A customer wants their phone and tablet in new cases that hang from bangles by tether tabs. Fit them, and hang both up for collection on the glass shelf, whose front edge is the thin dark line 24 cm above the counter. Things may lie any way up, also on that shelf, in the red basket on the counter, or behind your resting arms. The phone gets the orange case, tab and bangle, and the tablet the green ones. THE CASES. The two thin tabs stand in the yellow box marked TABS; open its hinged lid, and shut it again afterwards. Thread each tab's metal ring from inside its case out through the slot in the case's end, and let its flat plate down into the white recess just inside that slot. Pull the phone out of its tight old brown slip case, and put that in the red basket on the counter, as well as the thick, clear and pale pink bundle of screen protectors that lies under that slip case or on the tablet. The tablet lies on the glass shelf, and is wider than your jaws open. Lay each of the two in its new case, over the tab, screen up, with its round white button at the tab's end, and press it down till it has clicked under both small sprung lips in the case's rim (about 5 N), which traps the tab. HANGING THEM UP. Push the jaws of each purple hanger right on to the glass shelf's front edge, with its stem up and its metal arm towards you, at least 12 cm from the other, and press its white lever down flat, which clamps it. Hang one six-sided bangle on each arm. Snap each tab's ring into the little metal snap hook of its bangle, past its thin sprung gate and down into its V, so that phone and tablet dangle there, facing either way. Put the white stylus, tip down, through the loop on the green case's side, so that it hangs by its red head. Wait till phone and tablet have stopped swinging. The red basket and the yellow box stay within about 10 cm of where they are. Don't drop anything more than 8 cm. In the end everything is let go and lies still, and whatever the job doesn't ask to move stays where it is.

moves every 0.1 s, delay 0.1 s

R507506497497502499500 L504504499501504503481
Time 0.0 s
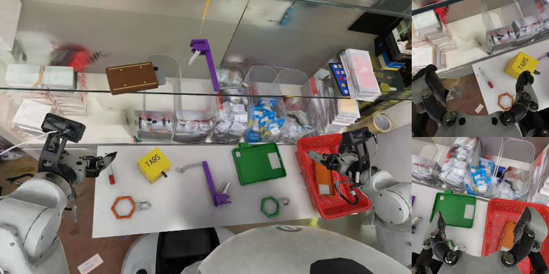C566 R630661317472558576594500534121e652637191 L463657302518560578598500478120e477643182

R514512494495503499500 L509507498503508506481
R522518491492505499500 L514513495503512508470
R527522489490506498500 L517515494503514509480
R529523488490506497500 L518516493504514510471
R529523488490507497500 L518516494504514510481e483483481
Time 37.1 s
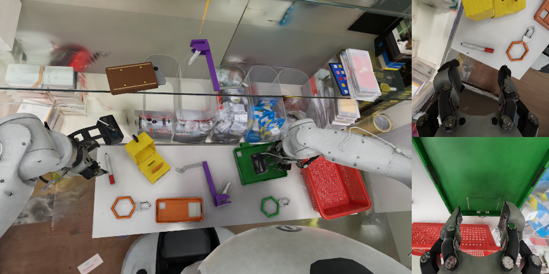C566 R613706315509600502474500597064e662600275 L468678296530594514549497413062e428612213

R501492487496501516494 L531493510501519503500e500501530
R504495484495501516494 L534494509502519504500e500499530
R503496484495501516494 L531495508502518506500
R503498483495501517494 L530499505503517508500
R503498482495501517494 L528501503505516509500
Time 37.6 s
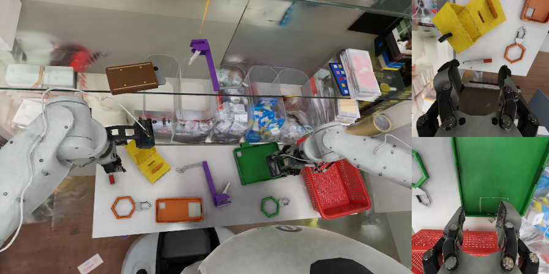C566 R613703307478598495474499597054e672598264 L483676299524597507519503402062e430614225

R505498482494501516494 L525504499506515510500e503500517
R505498484495501516494 L523506496506515511500e501496517
R505499487496502514494 L520507494505515512500
R505500488496502511494 L521507494505515512500
R504501493498501505494 L521509495504515511500
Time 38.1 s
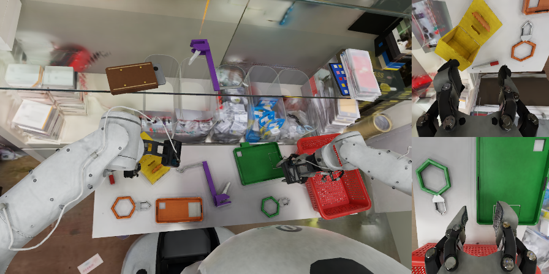C566 R613701300452587489476498597045e678597255 L492679298505599515491515402062e434617233

R503502497499500501494 L521511495503516510500e507501519
R501501498499500500494 L519511496503517509500e505497520
R501501498499500500494 L516510496502517509500
R500501498500500500494e499495504 L510507497501510506500
R500501499500500500494e499494505 L510506499500510504500
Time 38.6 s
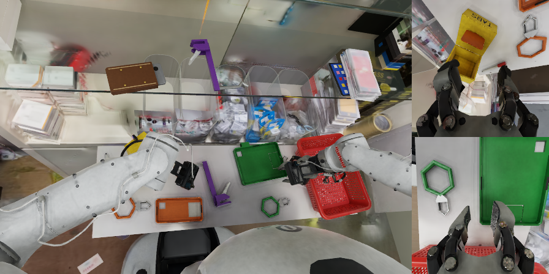C566 R614702299451587489476499597035e678597255 L500684295495598519464516408062e438619241

R500500500500500500494 L509505501499513504500e502490519
R499499501500500500494 L508504501498509503500e500487519
L503501505496510501500
L504500506493513499500
L501499506495509500500e496463528
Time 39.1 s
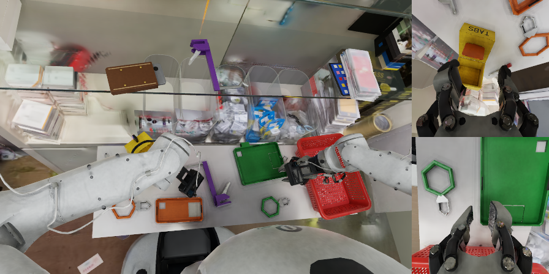C566 R614701299451587488476499597027e678596256 L505686295497599513446509417062e439612250

L496497509497507501500e499459527
L499498507495509500500
Re499494504 L497497510495510500500
Re498494505 L498498508497506500500e507465521
L497498507497506501500e510468519
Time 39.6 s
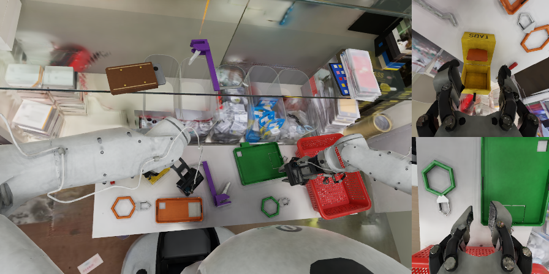C566 R614702299452587488476500597027e677595256 L505686298500600505435503424062e440594262

L500499506495509500500
L498498506497506501500
L497499504e505489506
Le502494503
hold
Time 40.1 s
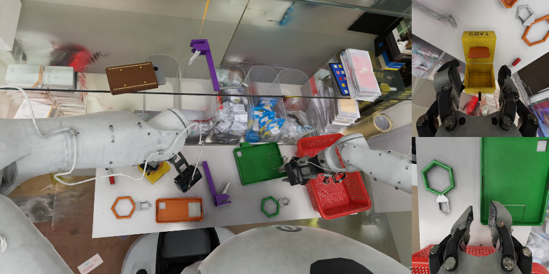C566 R614701299452587488476500597027e677594257 L505685299499600500429500429062e444585267

hold
hold
R499505500 L501505500
R499509500 L502511499
R501513498500500500494 L502515498
R502513497500500499494 L502514497e510493510
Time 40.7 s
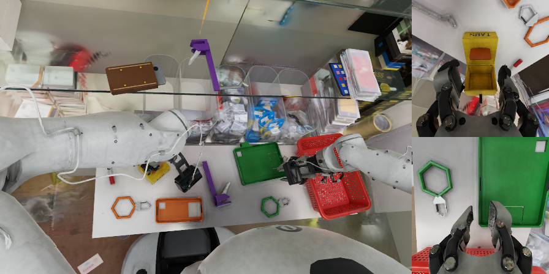C566 R614704300451586489476498597025e676595258 L506689299500600500429500429062e445585269

R502511497 L501512498e511487511
R501508498 L498507500
R501508498 L498505501
R501508498 L500505501
R501508498 L500506499e510488509
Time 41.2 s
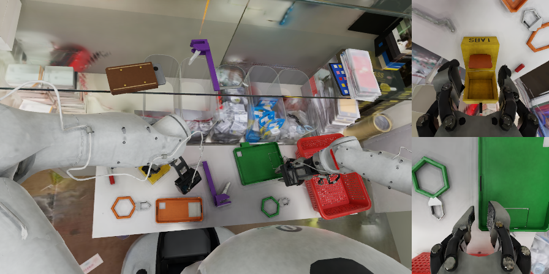C566 R614708300452587489476499597022e675596260 L506692299500600500430500429062e449583272

R501508498e496499507 L500507498e512485510
R501505498e496498506 L496503501
R502502500 L498502501
R501502501 L500502500e507491505
R501502500500500500495 Le507491505
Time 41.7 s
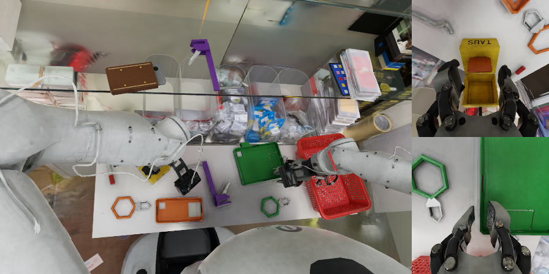C566 R614710299452587489476499597022e674596262 L507695298500600500430500429062e452580274

R501501499499500500495 L498500501
R501502499
R501502499
R501501498
R501501498
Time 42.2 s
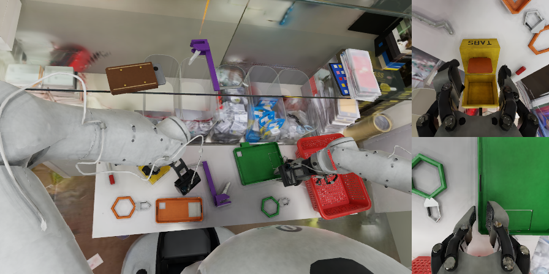C566 R614710300452587489476499597017e674596262 L506695299499600500429500429062e454578275

R501501498500500500492
R501501498500500500492
R501501498
R500501497
R500501497
R501501498
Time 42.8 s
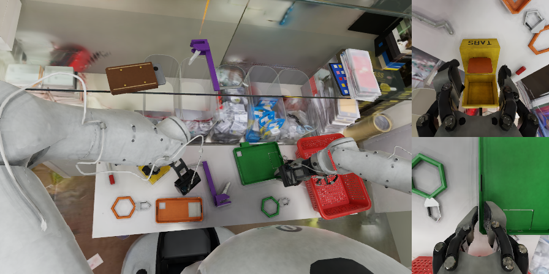C566 R614710300451587489476499597009e674596262 L506695299499600500429500429062e454578275

hold
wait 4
R500500500500500500491
R500500500500500500491
hold
hold
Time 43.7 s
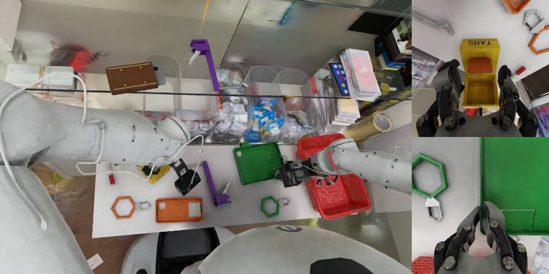C566 R614710299451587489476499597004e674596262 L506695299499600500429500429062e454578275

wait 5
L500500500500500500495
L500500500500500500495
L500500500500500500494
L500500500500500500494
L500500500500500500494
L500500500500500500494
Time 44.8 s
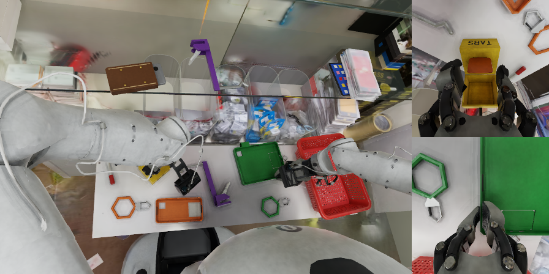C566 R614710299451587489476499597004e674596262 L506695299499600500429500429052e454578275

L500500500500500500494
L500500500500500500494
L500500500500500500494
L500500500500500500494
L500500500500500500494
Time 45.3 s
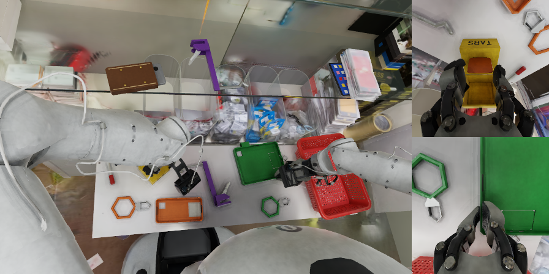C566 R614710299451587489476499597004e674596262 L506695299499600500429500429043e454578275

L500500500500500500494
L500500500500500500495
L500500500500500500495
L500500500500500500507
hold
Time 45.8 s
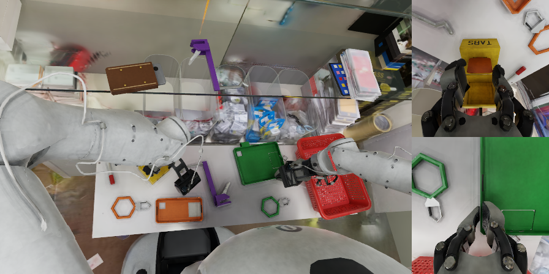C566 R614710299451587489476499597004e674596262 L506695299499600500429500429042e453578275

hold
hold
R500491500 L500491500
R500482501 L500481500
R500469506 L501473499500498499500
R500461511502501501498 L504470499501497498500e498473495
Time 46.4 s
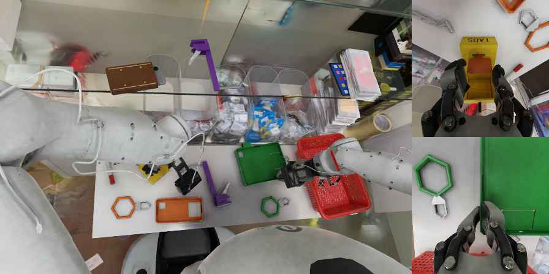C566 R615705298452587487476501597004e676594259 L506689298499600499430499428042e453574274

R501459515503503501498 L509476495500494497500e500477496
R501460516502503501498 L511484490499491497500
R501470514 L509492490499493497500
R501470515503502501498 L512494489499491496500
R503466514503502501498 L515495486499487494500
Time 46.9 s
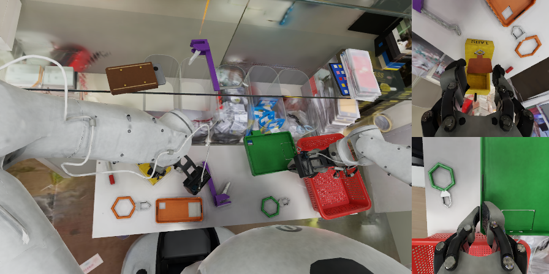C566 R617688303452587491480499598004e680590252 L511682293505600498442501419042e451568272

R501469513503502501498 L514496487499490495500
R501469513502502501498 L513498486499490496500
R503465511502502501498 L516500484498487495500
R502468512503502501498 L514500484498489495500
R504467508502502501498 L513503485499490495500
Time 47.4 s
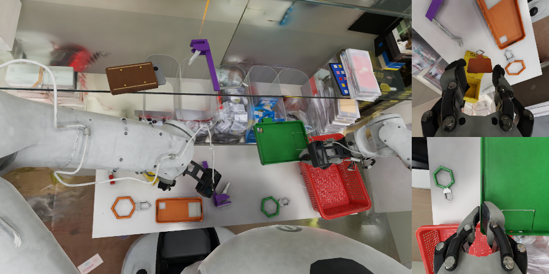C566 R619673308450587495484496599004e682584247 L518681286514599498460504408042e449570271

R505463506502502500498 L515506485498489495500
R506460507503502500498 L514508483497489495500
R507458507504502500498 L514509484498489495500
R507459506503502500498 L515510483498488495500
R506460504502502500498e492459492 L515510483498489495500
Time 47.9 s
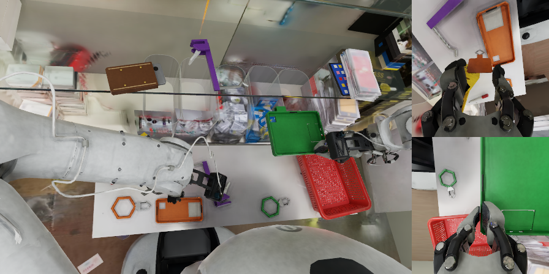C566 R622656309449586498488494599004e680569245 L525684279523597499481504402042e448576271

R505466513502502500498 L517512480497487494500
R504471523502502500498 L520515477497484493500
R501484532e480475524 L518513479497486494500e496528495
R498495536 L514510482497490495500e496524495
R498502529 L510506489498493496500
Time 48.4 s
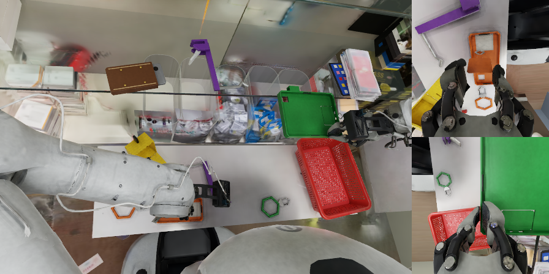C566 R623645321449586502490492599003e673556251 L532691270532595502504501400042e447585270

R496501530 L505503493499497498500
R495501533e473491533 L502500498
R496501531e472489530
R499502528
R499503527
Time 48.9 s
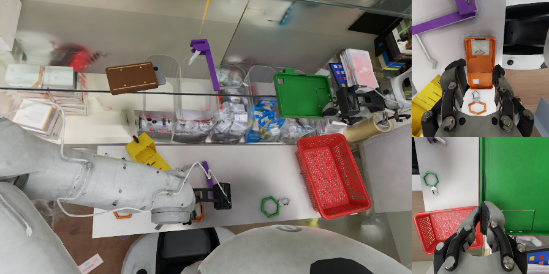C566 R622646335449586501490493599003e663553265 L534691269534594502507500400042e446588269

R496501525
R496500520e477496518
R498499512e479492513
R501500510
R501501510
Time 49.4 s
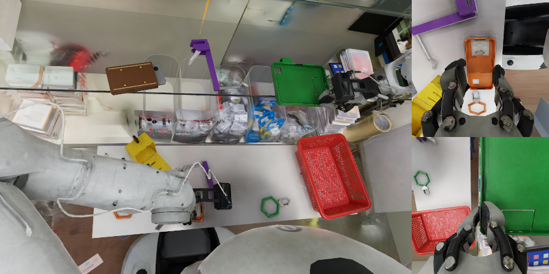C566 R621646344449586501490493599003e655553274 L534691269534594502507500400042e446588269

R499500510
R497499508e481494509
R497499507e478492509
R502500507
R502500507
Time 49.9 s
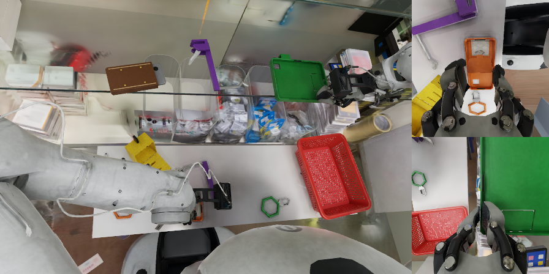C566 R620646347449586501490493599003e649552278 L534691269534594502507500400042e446588269

R500499507
R498499505e483495506
R497498503e484494505
hold
R502499501
